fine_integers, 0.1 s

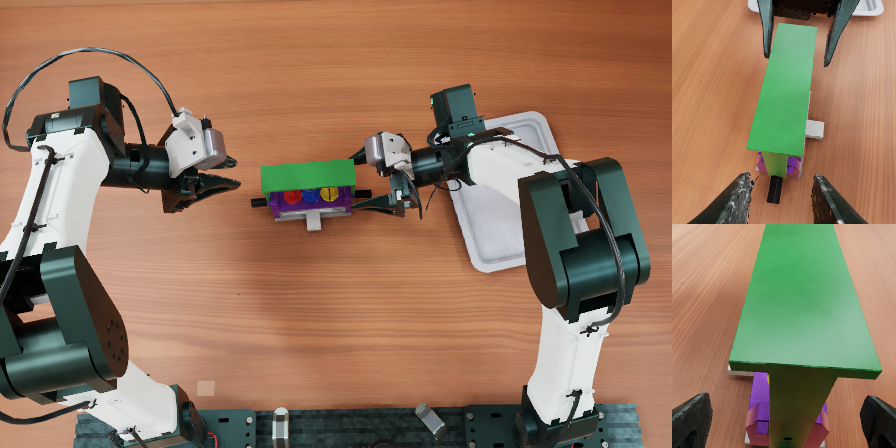R 365 -4 73, -6 92 -38, 100 8 4, 70. L 345 176 164, 16 -80 -58, -98 -19 0, 27. Camera 17 19 892, 33 1 -95, -2 -100 -2
36519,-422,7300,-14010,-15703,-9869,6957,34454,17584,16441,18312,-15142,9429,2711

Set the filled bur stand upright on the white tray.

36608,-265,7787,-13823,-15607,-9969,7036,34464,17565,16469,18312,-15143,9431,2688
